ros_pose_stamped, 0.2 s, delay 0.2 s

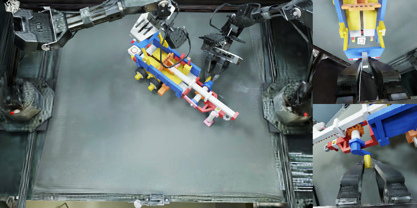R 94 -182 54, -78 41 -47, 61 69 -40, 12. L 178 41 202, 13 18 -98, -76 65 1, 11. Camera -362 5 993, 35 0 -93, 1 -100 0
right_pose: {position: {x: 0.0943, y: -0.1822, z: 0.0537}, orientation: {x: -0.394, y: -0.763, z: -0.004, w: 0.513}}
right_gripper: {position: 0.0119}
left_pose: {position: {x: 0.1777, y: 0.0414, z: 0.2023}, orientation: {x: -0.417, y: 0.902, z: 0.053, w: 0.096}}
left_gripper: {position: 0.0109}

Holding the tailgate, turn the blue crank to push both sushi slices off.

right_pose: {position: {x: 0.0987, y: -0.1772, z: 0.0624}, orientation: {x: -0.396, y: -0.759, z: -0.005, w: 0.516}}
right_gripper: {position: 0.0055}
left_pose: {position: {x: 0.1775, y: 0.0414, z: 0.2023}, orientation: {x: -0.417, y: 0.902, z: 0.054, w: 0.096}}
left_gripper: {position: 0.0050}
